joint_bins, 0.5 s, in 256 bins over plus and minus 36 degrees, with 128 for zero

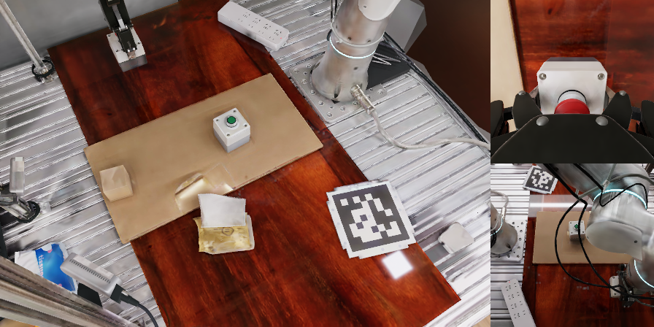R joints -16 -20 0 108 0 38 -15, 529 -255 165, 0 1 -100, 0 -100 -1, 71. Camera 612 510 893, -24 -40 -89, -88 47 3

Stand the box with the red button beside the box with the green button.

148 139 133 144 125 132 110 81
